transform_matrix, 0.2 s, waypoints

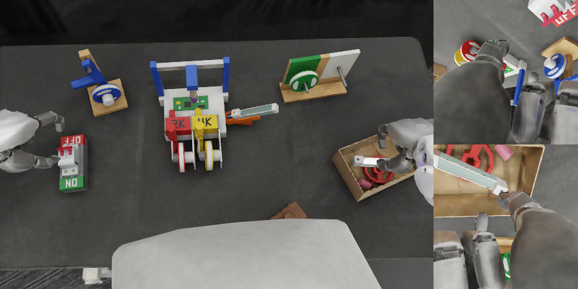R 424 -335 107, 0 1 -100, -96 29 0, 25, tips -40 -76 199, -36 -108 196, -16 -72 106, 1 -77 95, 21 -84 84. L 430 348 168, 13 -21 -97, 99 -2 14, 49, tips -49 66 200, -47 126 200, -17 71 106, 1 78 96, 18 81 87. Camera 158 26 840, 37 0 -93, -1 -100 0
right matrix: -0.285 -0.958 0.000 0.424 -0.958 0.285 0.006 -0.335 -0.006 0.002 -1.000 0.107; gripper: 0.025; thumb: -0.040 -0.076 0.199; index: -0.036 -0.108 0.196; middle: -0.016 -0.072 0.106; ring: 0.001 -0.077 0.095; little: 0.021 -0.084 0.084
left matrix: 0.051 0.990 0.135 0.430 0.977 -0.021 -0.212 0.348 -0.207 0.143 -0.968 0.168; gripper: 0.049; thumb: -0.049 0.066 0.200; index: -0.047 0.126 0.200; middle: -0.017 0.071 0.106; ring: 0.001 0.078 0.096; little: 0.018 0.081 0.087

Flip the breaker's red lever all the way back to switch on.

right matrix: -0.219 -0.975 0.029 0.424 -0.974 0.220 0.052 -0.329 -0.057 -0.017 -0.998 0.134; gripper: 0.028; thumb: -0.039 -0.077 0.198; index: -0.036 -0.107 0.195
left matrix: -0.050 0.997 0.053 0.442 0.995 0.055 -0.088 0.365 -0.091 0.048 -0.995 0.132; gripper: 0.056; thumb: -0.050 0.065 0.201; index: -0.048 0.129 0.200
